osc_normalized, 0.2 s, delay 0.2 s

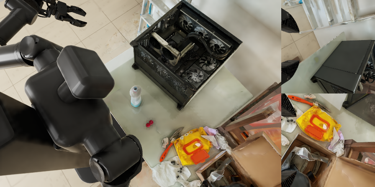R 257 -552 250, 48 28 -83, 46 -89 -3, 105. L 260 529 262, 70 -38 -60, -47 -88 2, 61. Camera 55 -274 1170, 20 26 -94, 80 -60 0

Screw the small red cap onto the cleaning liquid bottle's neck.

[0.009, 0.007, 0.000, 0.006, -0.006, -0.001, -1.00, -0.003, -0.077, 0.006, 0.004, 0.035, 0.014, 0.04]
